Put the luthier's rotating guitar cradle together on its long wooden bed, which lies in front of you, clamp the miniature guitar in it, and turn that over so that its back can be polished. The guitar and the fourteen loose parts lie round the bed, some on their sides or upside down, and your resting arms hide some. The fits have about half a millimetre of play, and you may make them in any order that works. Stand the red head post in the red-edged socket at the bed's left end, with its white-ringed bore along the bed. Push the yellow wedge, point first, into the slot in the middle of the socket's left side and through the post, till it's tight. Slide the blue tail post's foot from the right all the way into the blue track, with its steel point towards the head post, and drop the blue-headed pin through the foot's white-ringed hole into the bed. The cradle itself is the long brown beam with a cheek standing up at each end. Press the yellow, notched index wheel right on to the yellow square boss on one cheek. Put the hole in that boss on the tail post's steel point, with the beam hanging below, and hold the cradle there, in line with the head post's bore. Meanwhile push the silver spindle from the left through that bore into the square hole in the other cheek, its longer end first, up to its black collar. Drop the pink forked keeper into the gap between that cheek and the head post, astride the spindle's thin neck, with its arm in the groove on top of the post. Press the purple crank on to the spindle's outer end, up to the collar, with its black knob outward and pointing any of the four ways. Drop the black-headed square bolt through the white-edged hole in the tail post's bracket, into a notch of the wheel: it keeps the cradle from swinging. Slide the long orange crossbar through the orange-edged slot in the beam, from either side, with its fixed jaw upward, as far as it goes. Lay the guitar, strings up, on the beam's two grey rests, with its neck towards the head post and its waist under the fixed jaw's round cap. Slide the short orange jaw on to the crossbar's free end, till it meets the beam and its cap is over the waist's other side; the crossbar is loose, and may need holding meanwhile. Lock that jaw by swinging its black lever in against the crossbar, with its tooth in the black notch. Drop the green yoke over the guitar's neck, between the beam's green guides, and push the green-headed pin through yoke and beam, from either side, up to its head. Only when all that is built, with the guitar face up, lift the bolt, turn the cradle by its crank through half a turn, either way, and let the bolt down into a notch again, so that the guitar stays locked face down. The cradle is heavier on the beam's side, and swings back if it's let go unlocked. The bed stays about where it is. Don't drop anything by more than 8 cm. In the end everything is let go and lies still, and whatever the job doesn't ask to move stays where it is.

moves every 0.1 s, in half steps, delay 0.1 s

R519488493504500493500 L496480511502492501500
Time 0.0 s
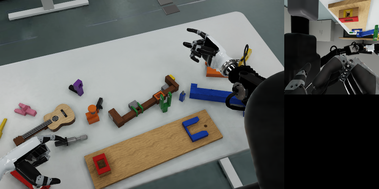C554 R534668430425444534516535592092e603653333 L449674329598521495504506600093e417613249

R536476484507500485500 L491462520504484501500
R544480487507500483500 L488466519505484504500
R537490489507500485500 L489482515505488504500
R530492491506500487500 L491486514505490504500
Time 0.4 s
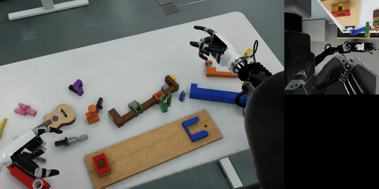C554 R539664427420449532518530594092e612652332 L448668333597522505495503600093e417610247

R528492490506498487500 L491488514504488501500
R528492490506498487500 L489488513504488501500
R526494491506500489500 L492490512504490501500
R524490491505500491500 L490488512504490501500
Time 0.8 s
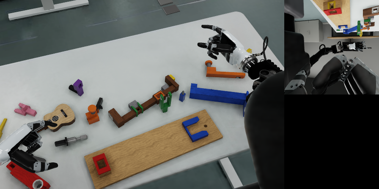C554 R545661425415456528520523595092e620649331 L446665336596523514486499599093e417608246

R523488488505500491500 L490488512504492501500
R525486489505500491500 L488488511504492501500
R525488489506500489500 L488486513504490501500
R526488490506500489500 L488486513506490502500
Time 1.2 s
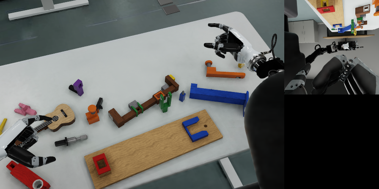C554 R549658423412460526521518596092e625646330 L443663339595523521479496598093e418607245

R525486489505500491500 L488486511506490502500e501502490
R525488489505500491500 L488488511504492501500
R525490489505500491500 L487504500500492500500
R527492488506500489500 L487494506502490501500
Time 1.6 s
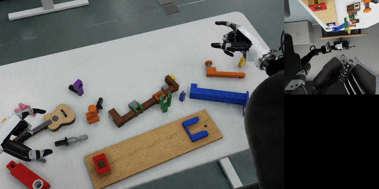C554 R553656421410464525521514597092e630644328 L441660342593523527474492596093e418607243

R526494485506500489500 L489490509504490501500
R528494486503500490500 L489488509504492501500
R528494486503500490500 L487490508504492499500
R527492488504500489500 L487488508504490499500
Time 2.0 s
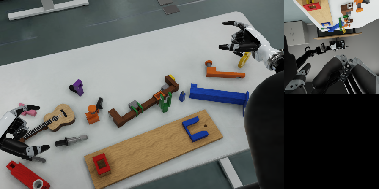C554 R559654417407470523521509597092e636640325 L438657344591522535467489594093e418606243

R525492487504500489500 L489490509504490501500
R518494491502500492500 L492492504502494501500
R519496492502500492500 L492492504502494501500
R523494488505500491500 L489488507504492501500
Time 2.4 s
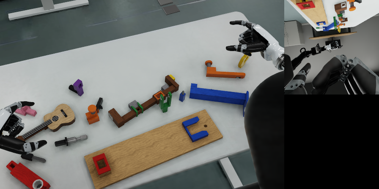C554 R563652415406475522522505598092e640636323 L436656345589522540462487591093e418605242

R527492488505500491500 L487486508504490499500
R527490488505500491500 L487488508504490499500
R525488487506500489500 L487488508504492501500
R525488487504500489500 L489488509504492501500
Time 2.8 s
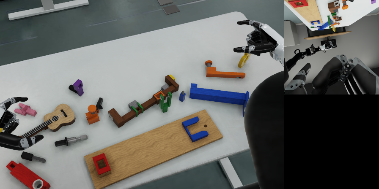C554 R567650412404481521521500598092e644632320 L433653347586520547456484588093e418604241

R527490488503500490500 L488486511504490501500
R527490488505500491500 L488484511504490501500
R525490487505500491500 L487484508504492501500
R525488487506500489500 L487484508504492501500
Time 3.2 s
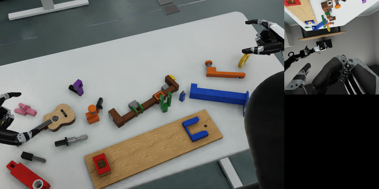C554 R572648410403486521521497598092e647628318 L431650349583520552451481585093e419604241

R525488487507500490500 L486484510504492501500
R525488487507500492500 L488484511506492502500
R525492487505500491500 L488486511506492502500
R523492488505500491500 L491488508504492499500
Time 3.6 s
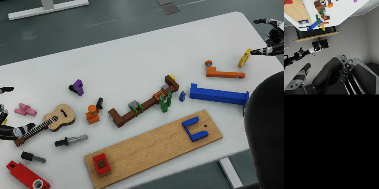C554 R576646407402491520520491597092e650623314 L428647351579519558446478581093e419603241

R519492492504500493500 L491488508503494499500
R518492491504500495500 L492490506502494501500
R516492490502500494500 L489488507504494501500
R513494492502500492500 L492490506504494501500
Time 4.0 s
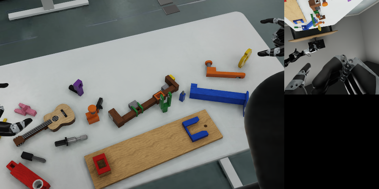C554 R580645405402495519520488597092e652619312 L426645353576517562442476578093e419603241

R513494494504500495500 L492490506502494501500
R511494493504500495500 L496492505
R511494493 L494492505502496501500
R510494495501500496500 L494492505
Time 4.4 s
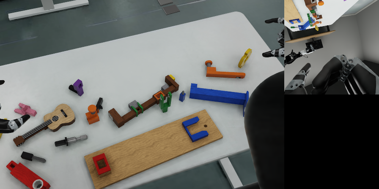C554 R583643403402499519519485597092e653616310 L424644354574517565439475575093e419603241

R510496495501500496500 L496492505502496501500
R506496494501500496500 L494492505
R506496494501500496500 L495494503503496499500
R508496496501500496500 L494494505
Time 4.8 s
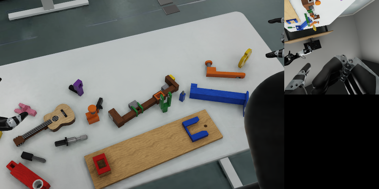C554 R584643402402501519519484597092e654614309 L423642355572516567438474574093e419603241

R509496497503500497500 L497496503502496501500
R508496494503500497500 L497494503
R508496494501500496500 L499496504502498501500
R508496494501500496500 L496494505
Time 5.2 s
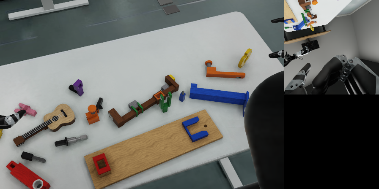C554 R586642402402503519518482597092e654612308 L422641355571516569436473572093e419603241

R508496494501500496500 L496494505502496501500
R506498495 L497496503
hold
hold
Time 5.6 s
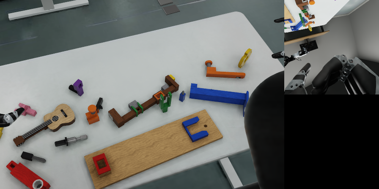C554 R587641401402505519518481596092e654610307 L421640356569515571435472570093e419603241

hold
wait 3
R492516506495498484460
R484530512489496469460
R473538512490494472477
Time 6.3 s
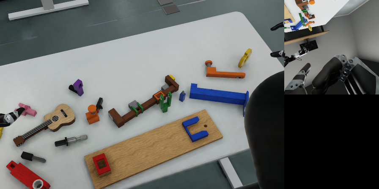C554 R586646402403518518515484598052e654611308 L421640356569515571435472570093e419603241

R467548511495492475494
R471548505493494481500
R473550504493496483500
R474558502494494479500
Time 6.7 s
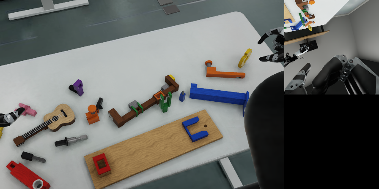C554 R581655403407533513509486599046e652616312 L421640356569515571435472570093e419603241

R471562499492494479500
R470560501493496475500
R468562500494496473500
R471546499496496480500
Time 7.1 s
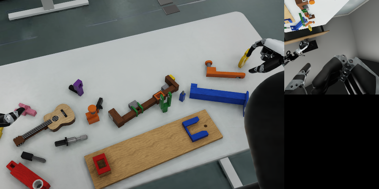C554 R576670403416553508503490599046e647622319 L421640356569515571435472570093e419603241

R473546500496496480500
R474558502496498473500
R473552500497498478500
R473552498497496478500
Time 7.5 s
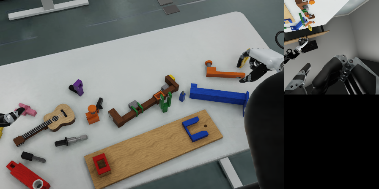C554 R572681403425566505501493600046e642628325 L421640356569515571435472570093e419603241

R482556498495498475500
R480550498496498480500
R485524500497498489500
R486520498499500491500
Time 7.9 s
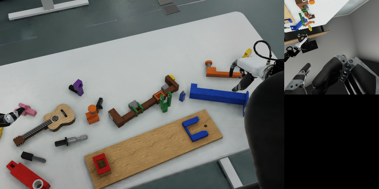C554 R569691402436577502498496600046e636631329 L421640356569515571435472570093e419603241

R489524501499500489500
R486526498497498491500e477502518
R490518499499500491500e481498515
R491510503500500494500
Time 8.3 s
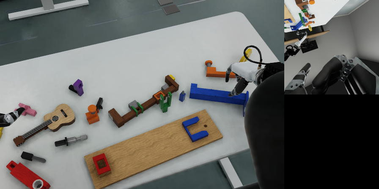C554 R568695402441581501498497600046e633633331 L421640356569515571435472570093e419603241

R489512501499500496500
R492512499500500494500
R492512499500498494500
R494512500500498494500
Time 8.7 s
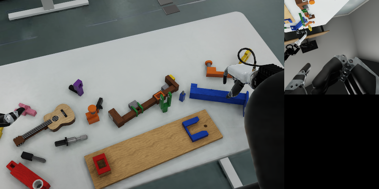C554 R566698402444583501498497600046e630633333 L421640356569515571435472570093e419603241

R496508501
Re492480512
R499498502e495482509
R500492506
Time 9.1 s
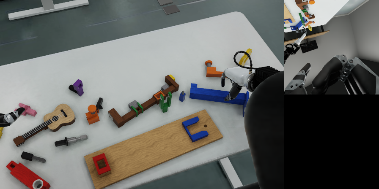C554 R565700401446584500498498600046e628632335 L421640356569515571435472570093e419603241

R499496504
hold
hold
hold
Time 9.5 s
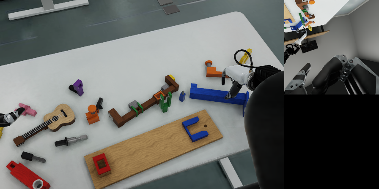C554 R565699402446584501498497600046e628632335 L421640356569515571435472570093e419603241

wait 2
R498504499
R494510500
R492514499
R492514498
R494514498
R494514500
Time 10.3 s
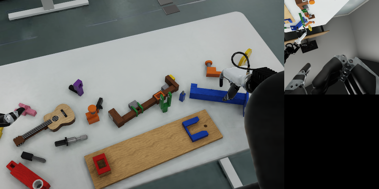C554 R564702402446584501498497600046e627633336 L421640356569515571435472570093e419603241

R494514500e489496507
R494514500e489494509
R492508504
R491510501
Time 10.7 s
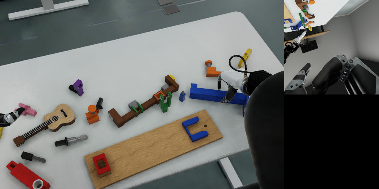C554 R563705402446584501498498600046e625633337 L421640356569515571435472570093e419603241

R492512499
R492514498
R496508499
hold
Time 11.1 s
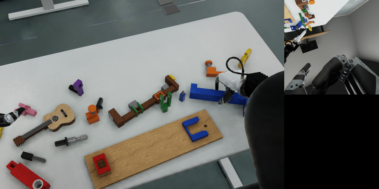C554 R561707402446584501498498600046e623634337 L421640356569515571435472570093e419603241

hold
hold
R500500500499500502460
R500500500499500502460
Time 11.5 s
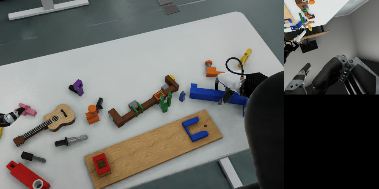C554 R561707402446584501497498600036e623634337 L421640356569515571435472570093e419603241

R502500501500502500479
R502500501500502500479
R500500500500500500479
hold
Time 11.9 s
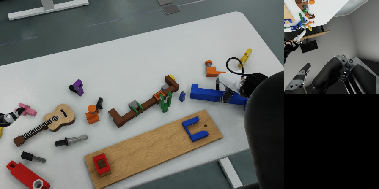C554 R562707402446584501498498600026e623634337 L421640356569515571435472570093e419603241

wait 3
R501488498498496499490 L509506499496500492460
R503476497498492499490 L518510495492502487460
R504466499500490500490 L523512493492504487481
R505468497498490499490 L519510492492502487500
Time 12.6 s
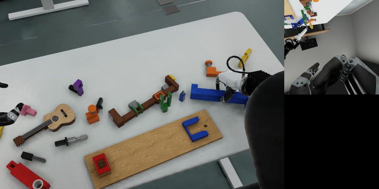C554 R562705401446584497494499600026e625632337 L424642356571513570434478572053e419603241

R504474489498488499490 L519512492492500487500
R502478482500484500490 L519512493491500489500
R503482478500484500490 L519512493491502489500
R505484478501484498490 L521510494492502487500
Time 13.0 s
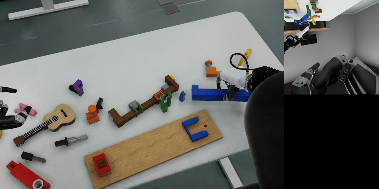C554 R562700397447584490483501598026e629628336 L429645354573510568433491573051e419602241

R504486482501486498490e514474496 L516510495493500489500
R497484482501488498490e508474501 L516508495494502492500
R490478484501488498490 L514508494494502492500
R486478483499488497490 L514508496493500489500
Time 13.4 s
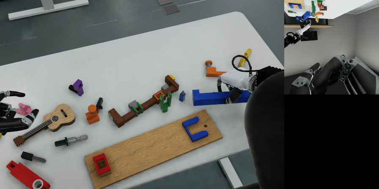C554 R561697393449585485474501597026e631624335 L432647353574508567433499574051e419602241

R489482482499488497490 L516510497493500489500
R487482481501486498490 L518508495494502492500
R490482480501486496490 L518508495495502490500
R494488487501492498490 L511506497495500494500
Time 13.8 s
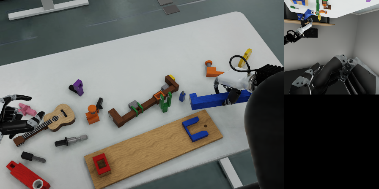C554 R558694389452585480465502594026e632622335 L436648353574506567433507574051e419602241

R490488491501494498490 L509506499495500494500
R485486487499492497490 L513506498496502492500
R480484485499490497490 L515508499494502492500
R477484486501490498490 L515508499494500492500
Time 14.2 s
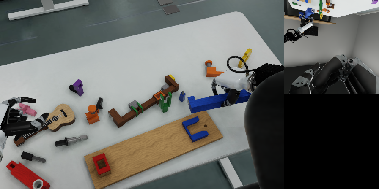C554 R556691386455586476460504591026e632620335 L438650352575504566434514574051e419603241

R476482484501490498490 L515506499496500492500
R476482484501490496490 L516508497494502492500
R476482484501490498490 L514508496494502492500
R479486487501492498490 L511504497495500494500
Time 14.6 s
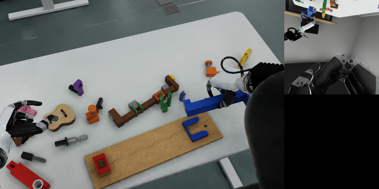C554 R552689383458587474455505589026e630619336 L441651352575502566435520574051e419603241

R481488488501492498490 L513506498495500494500
R477488486501492498490 L515506499496502492500
R473486485501490498490e484484510 L515508499494502492500
R473486485503490499490e482482511 L513508498494500492500
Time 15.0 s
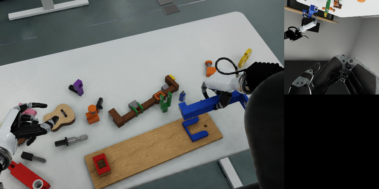C554 R547687379461588471449506586026e628618337 L444653351576501565437527573051e418604242

R473484487503490499490 L515506499494502492500
R473486487501490496490 L515508499494502492500
R475488486501490496490 L515506500496500492500
R478488489503492499490 L511506499495500494500
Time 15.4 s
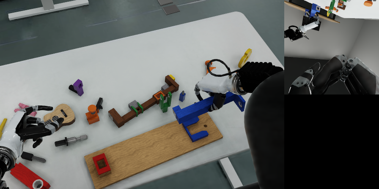C554 R543685377465588470444506583026e625615339 L446654351576499565439532572051e418604242

R479490487501492498490 L513506498495502494500
R477488486501490498490 L515506499494502492500
R473488485503488499490 L518508497494502492500
R473488485503488497490 L518506497494502492500
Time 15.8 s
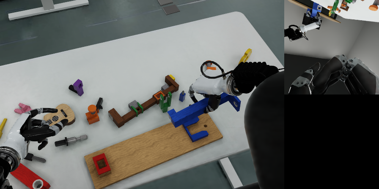C554 R539683374468589468439506579026e623615340 L449656350576498565441538571051e418605243

R474488483501490496490 L516508497494502492500
R473488485501490498490 L515508499494502492500
R473488485501488498490 L515508499494500492500
R482490490501492498490e484482505 L511504499495500494500
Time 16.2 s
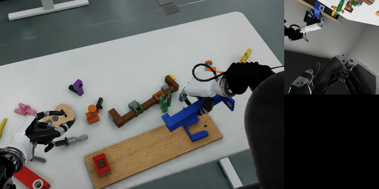C554 R534681371472590466434508575026e619614342 L452657350577496564444545570051e418606244

R482488490503492499490e484480505 L513506498495502494500
R478486489503492499490 L515506499496502492500
R474486483501490498490 L515508499494502492500
R476488482501490498490 L515508499494502492500
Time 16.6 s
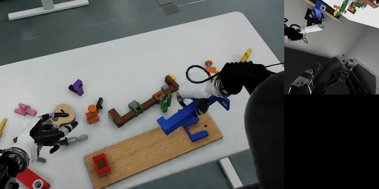C554 R530679368475590465430508571026e616611343 L455659349577495564447550568051e418607245

R476488484501490498490 L513508498494500492500
R476488484501490498490 L513508498494500494500
R475486486501490498490 L515508499494502494500
R479488487501492498490 L513506498495502494500
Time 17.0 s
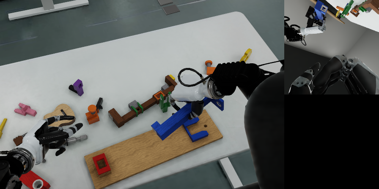C554 R525677365479590463425509566026e612610344 L458660349577494564450555566051e417609246

R482490484503492499490 L513508498496500492500
R483492480501490498490e480480502 L515510499494500492500
R482492477501490498490e479476502 L518512497492502491500
R479488481503490497490 L518510497492502491500
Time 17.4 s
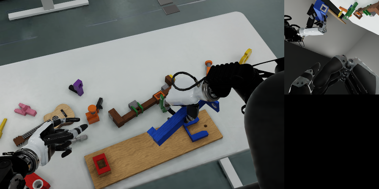C554 R522675360483591462421511561026e608607345 L462662348577492563454561564051e417610247

R479488479501488496490 L516510497492502491500
R480490477501488496490 L516508497494500492500
R485492482501492498490 L513508498496500492500
R490496491 L520510498493502489500
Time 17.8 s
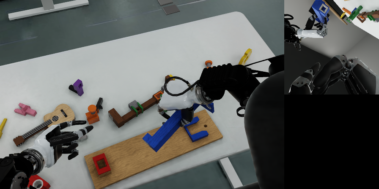C554 R518674357487591461418512555026e605605345 L464663348577490563458566562051e417612248

R497498497 L525514495489502488500
L527512496489500488500
L527512496492500487500
L522510497493502489500
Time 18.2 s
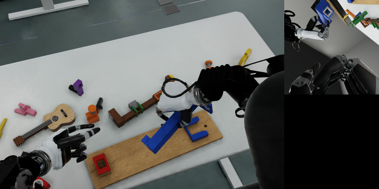C554 R517674356488591461417512554026e604605345 L469665347576488564464573557051e417614250

Re496486499 L520512496491502489500
Re496484499 L522512497491500489500
L527512496490502486500
L527512494490502486500
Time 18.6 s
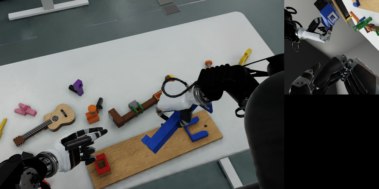C554 R517673356488591461417512554026e604603345 L475668346576485564472581552051e417617252

L518510495492500491500
L518512495490500491500
L525512493489502488500
L525512493489502488500
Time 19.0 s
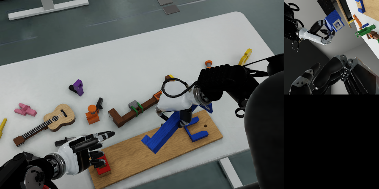C554 R517673356488591461417512554026e604603345 L479669345575483564478585547051e417619253

L525512493490500486500
L516510497492500491500
L514512494490500491500
Re497486497 L519514492489500488500
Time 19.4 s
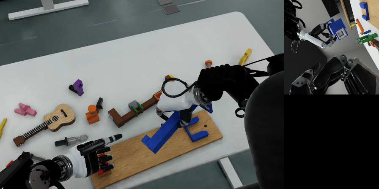C554 R517673356488591461417512554026e604603345 L484671344574482565486590542051e417622255

Re497486497 L524516491488502486500
L522516490487502488500e501504515
L522516490487502488500e501502515
L520506496490502486500
